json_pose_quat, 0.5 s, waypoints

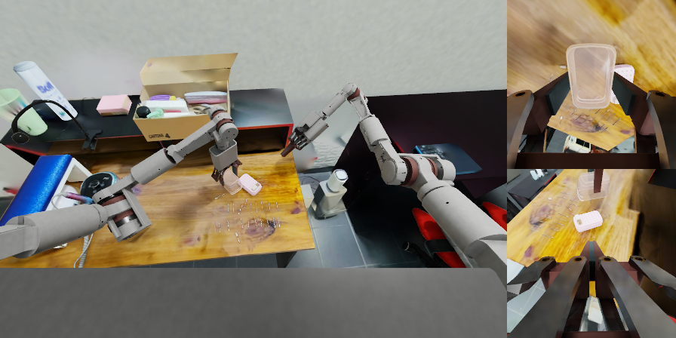R 648 -135 122, -31 63 -71, 90 44 0, 0. L 549 89 86, 1 0 -100, 66 -75 0, 56. Base. Head 0 55. Camera 114 -3 765, 58 -1 -82, 0 -100 1
{"right": {"position": [0.648, -0.135, 0.122], "rotation": [0.321, -0.487, -0.787, -0.202], "gripper": 0.000}, "left": {"position": [0.549, 0.089, 0.086], "rotation": [0.001, 0.935, 0.355, 0.002], "gripper": 0.056}, "base": [0.000, 0.000, 0.000], "head": [0.000, 0.957]}

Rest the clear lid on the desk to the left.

{"right": {"position": [0.643, -0.125, 0.120], "rotation": [0.322, -0.488, -0.786, -0.202]}, "left": {"position": [0.544, 0.112, 0.085], "rotation": [0.003, 0.941, 0.337, 0.001], "gripper": 0.049}, "head": [0.000, 0.956]}
